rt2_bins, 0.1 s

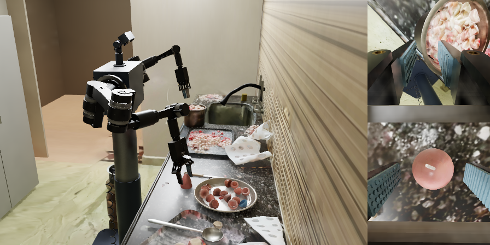R 381 -286 37, 23 -13 -96, -47 -88 1, 74. L 294 635 202, 24 -22 -95, 70 -63 32, 26. Camera 522 -1713 857, -10 93 -34, 99 11 0

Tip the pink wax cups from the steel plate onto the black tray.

0 129 127 132 130 127 128 26 128 128 128 128 128 128 170
